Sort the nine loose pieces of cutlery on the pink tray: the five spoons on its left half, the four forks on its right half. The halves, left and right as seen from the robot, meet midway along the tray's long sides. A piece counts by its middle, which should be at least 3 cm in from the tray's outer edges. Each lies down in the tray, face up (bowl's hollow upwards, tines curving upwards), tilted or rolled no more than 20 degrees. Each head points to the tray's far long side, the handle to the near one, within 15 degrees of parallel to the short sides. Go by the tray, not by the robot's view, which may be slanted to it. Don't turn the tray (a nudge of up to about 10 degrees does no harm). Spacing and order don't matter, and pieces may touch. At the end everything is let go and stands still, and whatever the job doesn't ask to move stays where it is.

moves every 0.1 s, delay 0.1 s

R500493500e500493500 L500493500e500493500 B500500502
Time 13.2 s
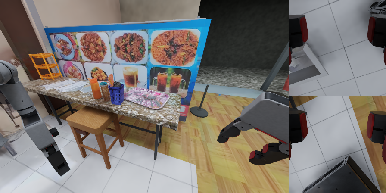C528 R606606322500596529574519435106e662516254 L394630317504600494576493436106e347563297 E500528

R500488499e500486501 L498485501e499486499
R500486499e501482502 L498483502e499484499
R500484499e501480502 L497482502e499482499
R500484499e500481502 L498481502e499482499
R500486499e502481503 L498482501e499483499
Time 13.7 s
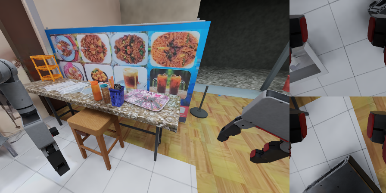C529 R604606321500596529573520435106e660518251 L393631317504600494575493435106e346565298 E500528

R500484499e502479502 L497481501e498481498
R500484499e501480502 L498482502e498481498
R500484499e500482501 L498482502e499482499
R500485499e501481502 L498482501e499483499
R499484499e501480502 L497481501e499482499
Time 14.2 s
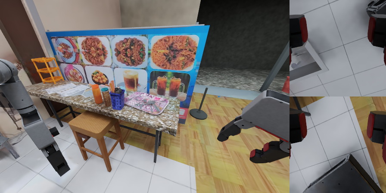C528 R607600323500596529573519435106e662512254 L396624321504600494575493434106e348559301 E500528

R500484499e500481502 L497481502e499482499
R500486499e502481502 L498483502e499483499
R500484499e501479503 L498481501e499482499
R500484499e501481502 L498481501e499482499
R500484499e500482501 L498482501e498482499
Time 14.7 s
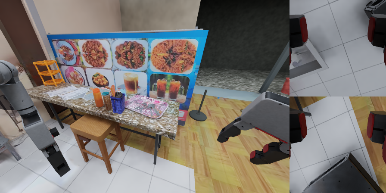C529 R602608323500596529573520434106e657520254 L391633320504600494575493434106e343567301 E500528

R499486499e501481502 L498483502e498483498
R499484499e501480502 L497481502e499481499
R500484499e500482501 L497481502e499482499
R501485499e502481502 L498483501e499483499
R500484499e501480502 L498481501e499482499
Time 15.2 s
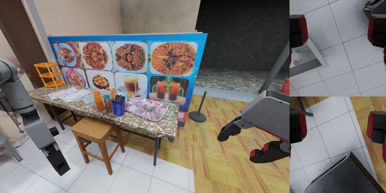C527 R609599326501596529572519434106e663512256 L398624326504600494574493433106e350558307 E500528

R500484499e500481502 L498481502e499482499
R500486499e502481503 L498482502e499483499
R500484499e502479503 L497481501e499482498
R500484499e501481502 L497481501e498482498
R500484499e500482501 L498481502e498481499
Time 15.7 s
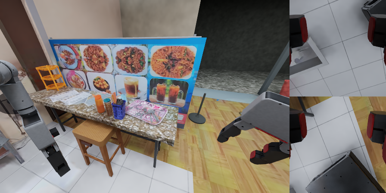C529 R604604324500596529574520435106e660516255 L393629318505600494576493435106e345563298 E500528

R500486499e501481502 L498483502e499483499
R500484499e501480502 L498482501e499482499
R499484499e500481501 L497481501e499482499
R499485499e501481502 L498482502e499483499
R500484499e501480502 L498481502e499481499
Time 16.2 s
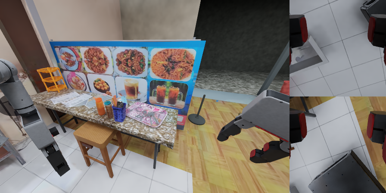C529 R606603320501596529573519434106e661516251 L395627318504600494575493434106e348562298 E500528

R500485499e501482501 L498482501e499482499
R500493499e502488503 L498490501e499491498
R500498499e502494502 L497495502e499495499
R500502499e502498502 L497499502e499499499
R500502499e501498502 L498499502e499499499
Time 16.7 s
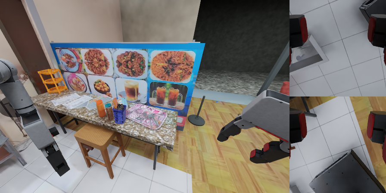C528 R604606326500596529573519435106e659518257 L393630324504600494575493434106e345565303 E500528

R500502499e501498502 L498499501e499499499
L498499501
L498499502
L498499502
L498499502
L497499501
L497498501
L498499501
L498499502
L498499502
L498499501
L498499501
L497499502
L497499502
L498498502
L498499501
L498499501
L498499502
L497499502
L497499501
L498499501
L498499502
L498498502
L498498501
L498499501
L497499502
L497500501e498500498
L495501500499497499500e495503495
L492503498498495497500e491506491
L490505495497493495500e486509486
L487506493496492494500e483511482
L483508491495490494500e481512478
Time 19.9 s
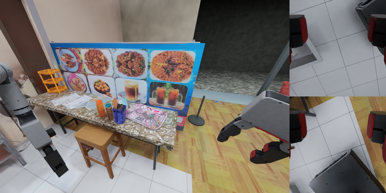C528 R604606326500596529573519435106e659518257 L389632321511599490579485441106e340568298 E500528

L479508490495488493500e479512474
L474507489495487493500e478511469
L469507489495486493500e477508465
L465505488496485494500e477505462
L460502488498484495500e478500458
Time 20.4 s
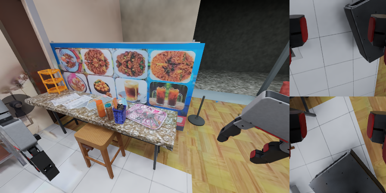C528 R604606326500596529573519435106e659518257 L376636315527595486587469462106e329573282 E500528

L456498488499484497500e480495457
L451494488500485499500e483488458
L447488488502486500500e485482457
L444482490504487503500e488476459
L444475493505489505500e492470465
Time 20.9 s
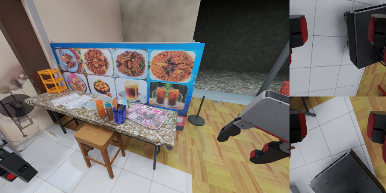C528 R604606326500596529573519435106e659518258 L351632310533594496593467484106e321567262 E500528

L446467496507492507500e496464470
L450460501508495510500e500460476
L458454507508499511500e504456486
L466449513508503512500e508455494
L478447520508507513500e511455502
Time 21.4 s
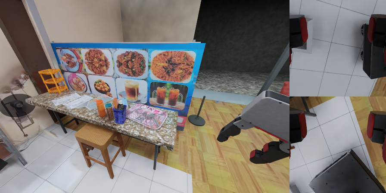C528 R603606326500596529573519435106e659518258 L328611312517598511598484486106e321548251 E500528

L491444529509511513500e515457510
L505447536508516513500e518460518
L520453541507519511500e520463525
L535460543505522509500e522469531
L549469543504524508500e524475536
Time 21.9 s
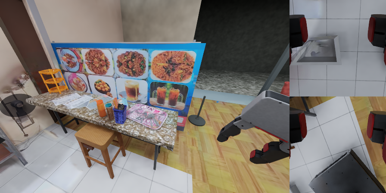C528 R604606326500596529573519435106e659518257 L334586331503597523590507456106e330529260 E500528

L560478542503526506500e525481538
L568486538502527503500e526487539
L576493533501527501500e526493540
L579501525499527499500e526498540
L579505517499526497500e526502538
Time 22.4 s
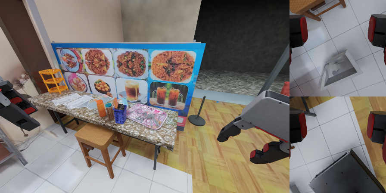C528 R604606326500596529573519435106e659518257 L371580349511597523557512419106e343523280 E500528

L576509509498524495500e523507535
L572510503497523495500e523508532
L567511498497521494500e522510529
L559510495497517494500e519511525
L549508493497514495500e518510521
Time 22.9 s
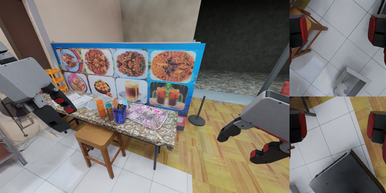C528 R604606326500596528573519435106e659518257 L407585350528595511523504403106e353527295 E500528

L538507493497512495500e514508516
L528504494498508496500e510506511
L516502496499504498500e507503507
L507500499e504500503
L502499501
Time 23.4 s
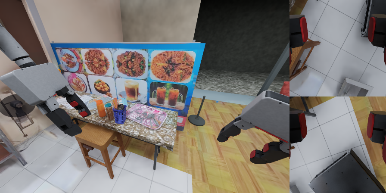C528 R604606326500596528573519435106e659518257 L419588348534594504511500401106e357530301 E500528

L502499500
L502499500
L501498501
hold
hold
hold
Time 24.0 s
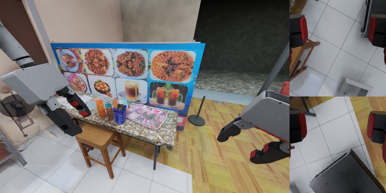C528 R604606326500596528573519435106e659518257 L419588348534594504510500401106e358530301 E500528

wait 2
B504502494
B509504489
B513506484
B517508481
B518509479
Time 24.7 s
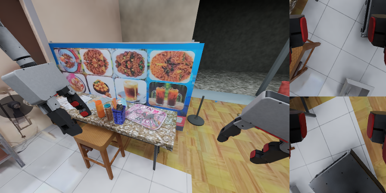C528 R604606326501596528573519434106e658518257 L420587349534594503509500400106e358530303 E500528

B519509478
B519509478
B519509478
B518509478
B518509478
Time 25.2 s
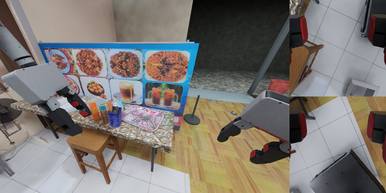C528 R605604324500596528573519434106e660516255 L421586346534594503510500401106e359529299 E500528

B518509478
B518509478
B518509478
B519509478
B519509478
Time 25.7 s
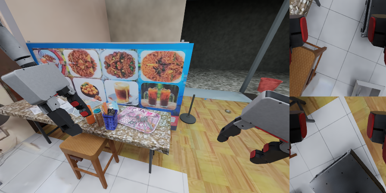C528 R604607322500596528573519434106e658519254 L419588345534594503510500400106e358531298 E500528

B519509478
B518510478
B518510478
B518510478
B518509478
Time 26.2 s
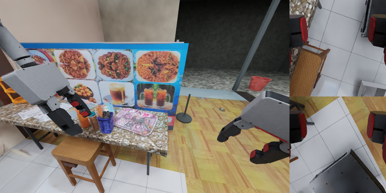C528 R605602325501596528573519434106e659514256 L420583348534594503510500400106e359526301 E500528

B518509478
B518509478
B518509478
B518509478
B519509478
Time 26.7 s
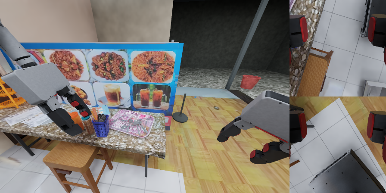C530 R607606321501596528572519434106e662518252 L423588345534594503509500400106e362530299 E500528

B519509478
B519509478
B518509478
B518509478
B518509478
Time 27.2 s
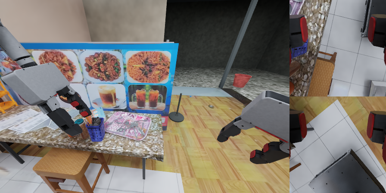C529 R608606321501596528573519434106e662517252 L424587344534594503509500400106e362530298 E500528

B518510478
B518510478
B518510478
B518509478
B518509478
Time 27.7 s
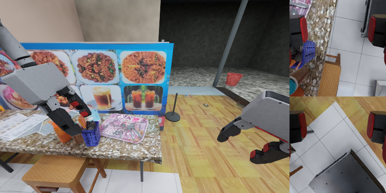C528 R607603325500596529573519435106e663515256 L423585345534594504511500401106e362527298 E500528

B518509478
B518509478
B518509478
B518509478
B518509478
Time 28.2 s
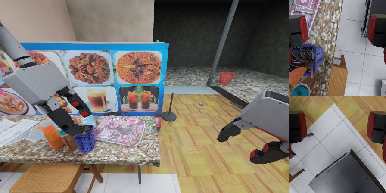C529 R608606325500596528573519434106e662518256 L423587347534594503510500400106e362530300 E500528

B518510478
B518510478
B518510478
B518509478
B518509478
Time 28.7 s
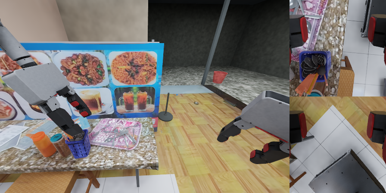C529 R610607320500596528573519434106e665519251 L426588342534594503510500401106e365531295 E500528

B518509478
B518509478
B518510478
B518510478
B518510478
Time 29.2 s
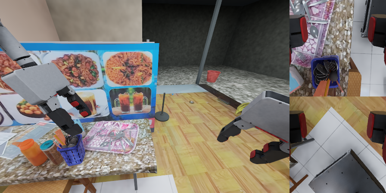C528 R608605321501596528573519434106e662517252 L423586344534594503509500400106e362529298 E500528

B518509477
B518509478
B518509478
B518509478
B518509478
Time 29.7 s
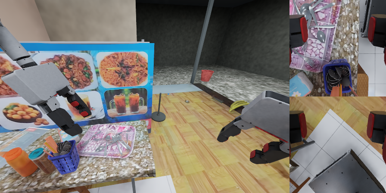C527 R611603324501596528572519434106e665514255 L427584348534594503509500400106e365527301 E500528

B518509478
B518509478
B519508477
B519508478
B519508478
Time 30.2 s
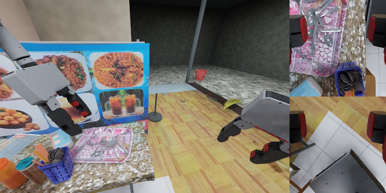C528 R607606322501596528572519434106e661518253 L423587346534594503509500400106e361530299 E500528

B519508478
B519508478
B519508478
B519507478
B519507478
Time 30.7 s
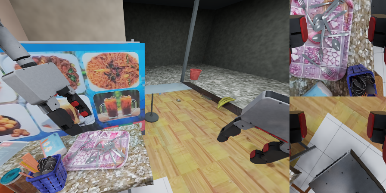C528 R608604324501596528572519434106e662516255 L424585348534594503509500400106e362528301 E500528

B519507478
B519508478
B519508478
B519508477
B519508478
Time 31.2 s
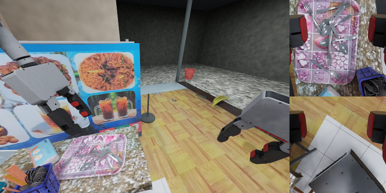C528 R607603323501596528572519434106e661515254 L423584346534594503509500400106e361527300 E500528

B518508478
B518508478
B518508478
B514506483
B510504489
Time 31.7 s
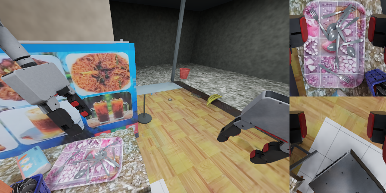C528 R606603322501596528572519433106e660515252 L422585346534594503509500400106e360528299 E500528

B506502493
hold
hold
hold
hold
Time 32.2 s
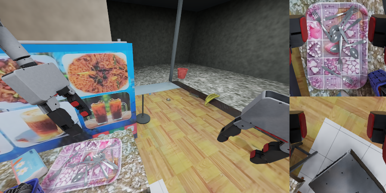C528 R607604322500596528573519435106e662516253 L422586343534594504510500401106e361528296 E506531

E675574
E675574
E629528
E559503
E513501
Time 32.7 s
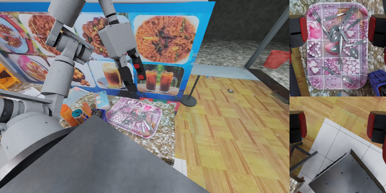C543 R635600251515596524527519406106e645512164 L490582368531594485456500410106e413525361 E533543

hold
hold
L496514501501500502500
L492527502502500504500
L488542503503500506500
L485553505504501508500
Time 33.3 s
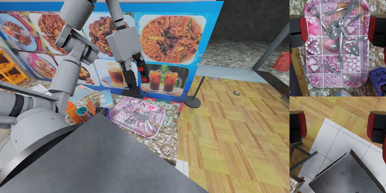C543 R635600245517596523523519405106e641512158 L492595369523596487451500413106e417531367 E535543

L484557506504501508500
L484558506504501508500
L484557505505501508500
L483558505505501508500
L483557506504501508500
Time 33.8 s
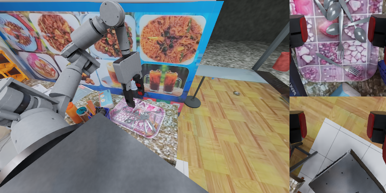C543 R635600245517596523523519405106e641512158 L484623372510599494449500414106e414543370 E535543

L484557505504501508500
L488544504504501506500
L490532503503501505500
L495515502
L499504500
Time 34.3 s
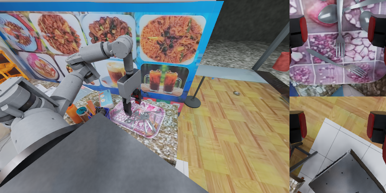C543 R635600245517596523523519405106e641512157 L478644374499600500448500414106e413552371 E535543

hold
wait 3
L494504502500499500471
L489509504500499500471
L489511505500500499487
L489511504500500500479
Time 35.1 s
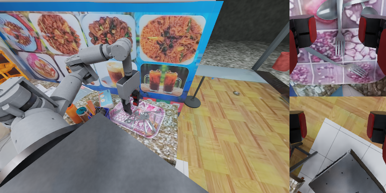C543 R635600245517596523523519405106e641512158 L475647375500600500449500414062e411554371 E535543

L491512503500500500483
L494513502500500500494
L496515502500500500509
L498516501500500500495
L499515500500500500505
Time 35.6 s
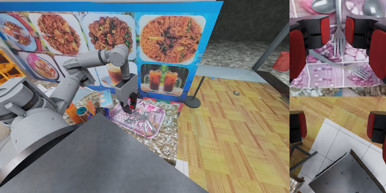C543 R635600245517596523523519405106e641512158 L472654376500600500449500414025e406558371 E535543

L500513500500500500513
L500511500
L500510500500500500506
L500507500500500500508
L500505500
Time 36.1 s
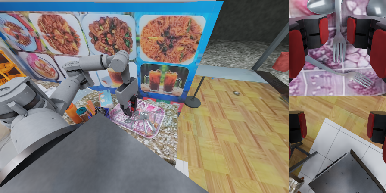C543 R635600245517596523523519405106e641512158 L472660376500600500449500414037e406561371 E535543

L500502500500500500468
L500500500500500500478
hold
hold
hold
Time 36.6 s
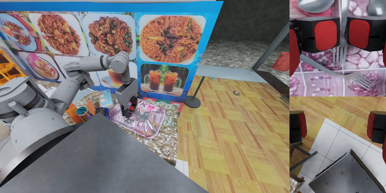C543 R635600245517596523523519405106e641512157 L472661376500600500449500414002e405561370 E535543

hold
L500499500
L500497500
L497498502
L494499503
L492495504
L491491505
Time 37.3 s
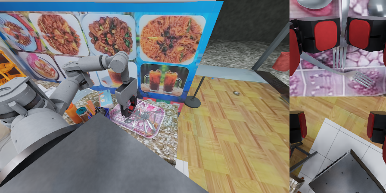C543 R635600245517596523523519405106e641512158 L470660377500600500449500414002e404561370 E535543

L493489503
L496489502
L508483507
L518477512
L513485507
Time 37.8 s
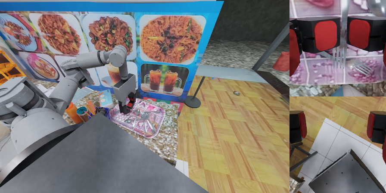C543 R635600245517596523523519405106e641512157 L472652381500600500449500414002e405558371 E535543

L504496501
hold
hold
hold
L510499506500497500506
L520498512500495500500
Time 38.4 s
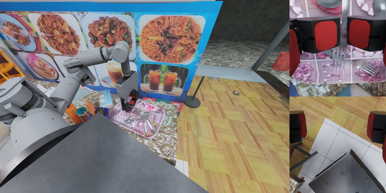C543 R635600245516596523523519405106e641512158 L474651382500600500450499413002e411555371 E535543

L533497518500493500500
L543497523500491500500
L544505523500490500500
L539513520500491500500
L521519511500495500500
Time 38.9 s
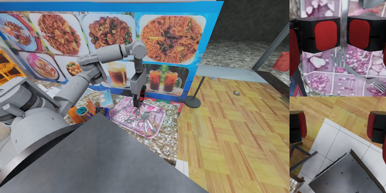C543 R635600245517596523523519404106e641512157 L495653393500600500465500406002e429553371 E535543

L506522502
L500513500
L500503500
hold
hold
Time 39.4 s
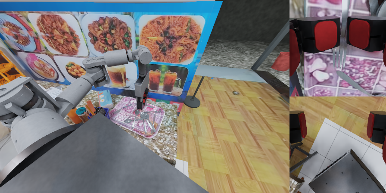C543 R635600245517596523523519405106e641512157 L495658393499600499466499406002e433556370 E535543

L500500500500500500514
L500501501500500500505
L500500500500500500510
L500499500500500500510
L501498500500500500530
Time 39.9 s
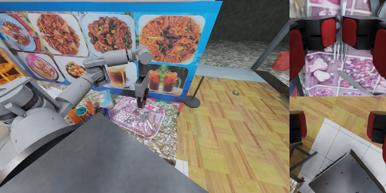C543 R635600245517596523523519405106e641512157 L495658394499600500466500406003e433555370 E535543

L500496500500500500530
L500487500500500500522
L500479500500500500533
L493470500500489500540
L485464499500478500540
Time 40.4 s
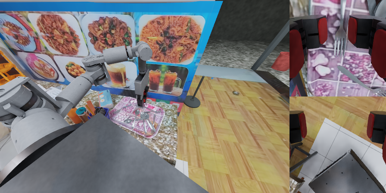C543 R635600245517596523523519405106e641512157 L493648393499600500477499403085e427553370 E535543

L463478497500469499527
L444493495500462500525
L436499496500461500507
L437499496500461500500
L450500497500469500500
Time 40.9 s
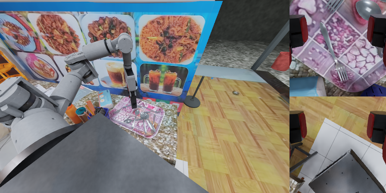C543 R635600245516596523523519405106e641512158 L467644392500600500539500408106e409551371 E535543

L463500497500477500500
L481499498500488500500
L495500499
hold
hold
